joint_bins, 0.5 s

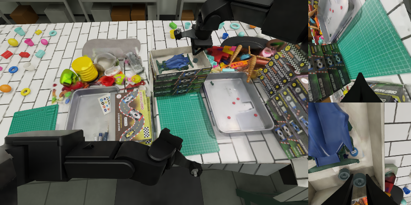R joints -78 20 93 -47 -49 55 49, 701 -150 172, 16 4 -99, 99 1 16, 20. L joints 28 -24 -88 120 -18 -22 -66, 341 -48 112, 55 -47 -69, -63 31 -71, 0. Torso joints 12. Base. Camera 220 23 580, 49 0 -87, 0 -100 -1

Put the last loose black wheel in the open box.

132 125 130 134 136 126 119 34 128 128 128 128 128 128 128 0 128 128 128 128
